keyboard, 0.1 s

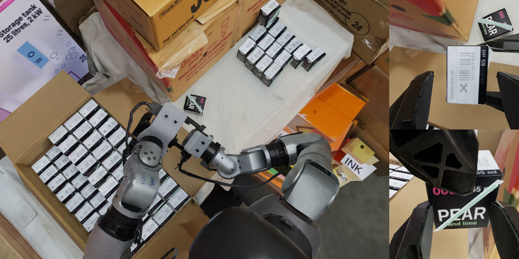R -60 702 154, -80 -1 60, 59 -14 79, 40. L -72 661 148, 12 75 65, 82 30 -49, 49. Camera 854, 0 98 19, 100 0 0

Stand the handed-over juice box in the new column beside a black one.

R> x4
